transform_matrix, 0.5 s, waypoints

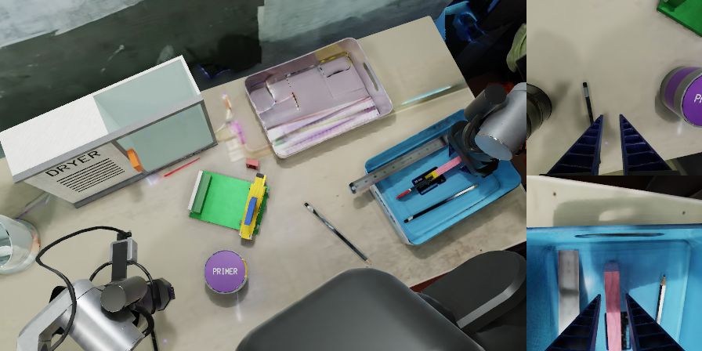R 172 -533 29, -1 -17 -98, -100 5 0, 33. L 281 179 82, 14 -13 -98, -36 -93 7, 23. Camera 172 -11 982, 21 -13 -97, -53 -85 0
right matrix: -0.045 -0.999 -0.008 0.172 -0.984 0.045 -0.173 -0.533 0.173 0.000 -0.985 0.029; gripper: 0.033
left matrix: 0.922 -0.360 0.142 0.281 -0.344 -0.930 -0.125 0.179 0.178 0.067 -0.982 0.082; gripper: 0.023

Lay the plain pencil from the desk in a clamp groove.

right matrix: -0.045 -0.999 -0.009 0.171 -0.984 0.045 -0.172 -0.533 0.172 0.001 -0.985 0.028; gripper: 0.034
left matrix: 0.959 -0.282 0.006 0.264 -0.282 -0.959 0.003 0.227 0.005 -0.005 -1.000 0.074; gripper: 0.022
